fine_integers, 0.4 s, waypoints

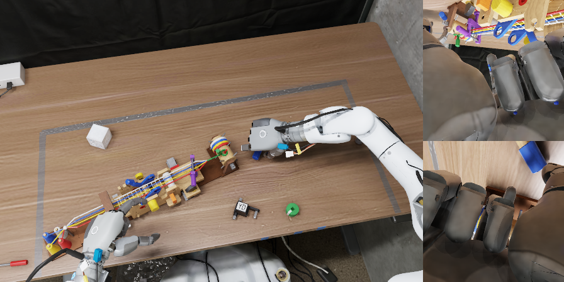R 542 -159 59, 30 -10 -95, -53 -84 -8, 38, tips -65 -138 233, -61 -187 234, -30 -145 134, -9 -147 131, 10 -153 122. L 358 184 151, 19 -64 -74, 97 22 7, 78, tips -72 124 225, -73 218 225, -30 153 127, -9 155 123, 10 161 115. Camera 47 80 1131, 46 -9 -88, -19 -98 0
54228,-15941,5867,29605,-8802,4980,3845,-6495,-13840,23339,-6107,-18673,23383,-2997,-14460,13415,-894,-14679,13054,997,-15349,12244,35790,18401,15145,15783,19142,-5295,7845,-7192,12385,22478,-7254,21779,22521,-2982,15291,12708,-906,15486,12329,1035,16050,11513

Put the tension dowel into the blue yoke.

54344,-16019,4531,29467,-8877,4863,4162,-6481,-13873,23334,-6091,-18632,23376,-2993,-14454,13423,-897,-14685,13046,996,-15352,12241,35809,18425,15155,15777,19139,-5292,8013,-7190,12415,22482,-7242,21751,22526,-2982,15291,12708,-899,15473,12348,1035,16050,11513
